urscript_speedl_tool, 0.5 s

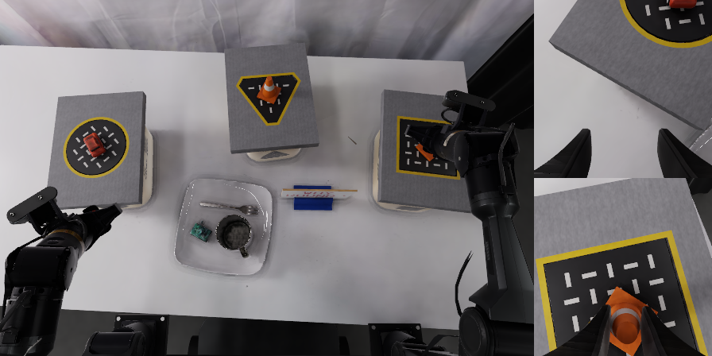R 361 656 277, 19 88 44, 93 -1 -38, 23. L -353 629 98, -28 87 40, 83 0 56, 48. Camera 859, -1 96 29, 100 1 0

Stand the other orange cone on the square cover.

speedl(in_tool([-0.003, 0.000, 0.007, 0.00, 0.01, 0.00]), a=5) # right
rq_move(255) # right
speedl(in_tool([0.000, 0.000, 0.000, 0.00, 0.00, 0.00]), a=5) # left
rq_move(132) # left
